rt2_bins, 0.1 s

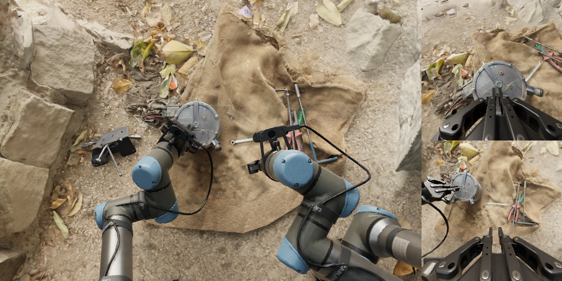R 381 -137 300, 14 0 -99, 0 -100 0, 17. L 546 55 137, 40 -45 -80, -76 -65 -2, 8. Camera 352 33 1439, 11 -3 -99, -25 -97 0

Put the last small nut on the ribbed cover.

0 128 128 128 128 128 128 206 128 128 127 128 128 128 255
